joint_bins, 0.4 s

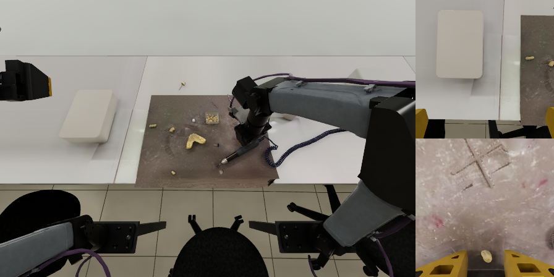R joints 29 113 74 -51 0 -3, 306 -144 13, -1 0 -100, 52 -85 0, 25. L joints 14 77 98 -83 6 11, 274 361 309, 48 1 -88, 3 -100 0, 93. Camera 55 0 555, 42 0 -91, 0 -100 0

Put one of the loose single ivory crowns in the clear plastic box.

128 128 128 128 128 128 68 128 128 128 128 128 128 255
